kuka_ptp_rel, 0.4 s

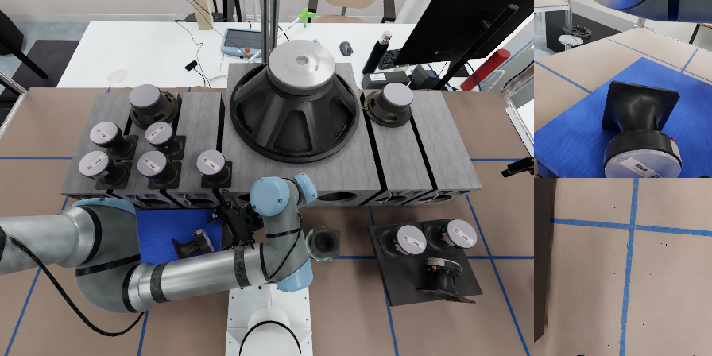R joints 87 -98 99 -86 133 2, 443 -808 186, 0 -3 -100, 7 -100 3, 87. L joints -19 -152 -83 -19 -103 170, 256 160 156, -30 80 -52, 84 48 26, 87. Camera 165 11 811, 39 -1 -92, -1 -100 1

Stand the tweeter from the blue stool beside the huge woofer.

R: GRIP(87.6)
L: PTP_REL {A1 0.32, A2 1.71, A3 -1.37, A4 -0.48, A5 0.08, A6 -0.34}
L: GRIP(87.2)
